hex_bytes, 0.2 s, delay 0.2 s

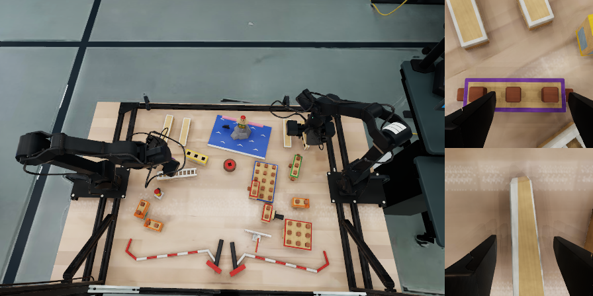R 347 1005 522, -1 100 0, -100 -1 3, 44. L -236 978 412, 24 87 43, 87 0 -49, 59. Camera 1034, 0 91 42, 100 0 0

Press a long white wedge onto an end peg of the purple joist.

7FE7F983180080080073D80580682C800800800423
